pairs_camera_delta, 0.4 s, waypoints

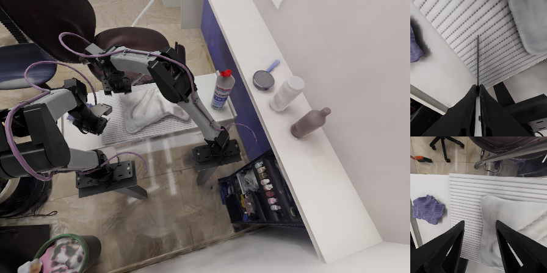R -391 -196 803, -36 27 89, 88 -22 42, 52. L -442 -23 746, -13 39 91, 94 33 -1, 6. Camera 780, 13 -39 -91

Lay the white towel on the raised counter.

R: rotation rx=+0.2 ry=+0.1 rz=+0.0 grip=-1 | L: position x=-57 y=+8 z=-33 rotation rx=-0.8 ry=+1.1 rz=+1.8 grip=-6
